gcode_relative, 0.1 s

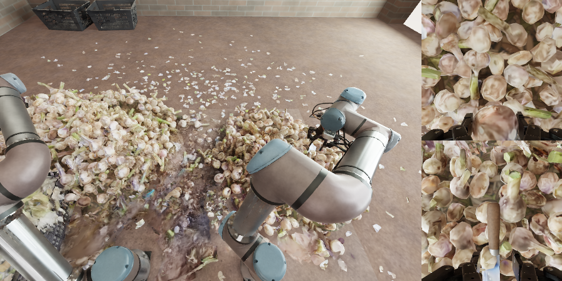R 479 -595 237, -1 0 -100, 57 82 0, 45. L 631 852 363, 48 3 -88, -21 97 -8, 59. Camera -67 -54 964, 63 -2 -78, -2 -100 1

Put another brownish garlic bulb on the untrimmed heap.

T1 G91 G1 X0.0 Y0.0 Z0.0 A0.0 B0.0 C0.0 S44.5
T2 G91 G1 X0.5 Y0.5 Z-10.6 A0.0 B0.0 C0.0 S18.3
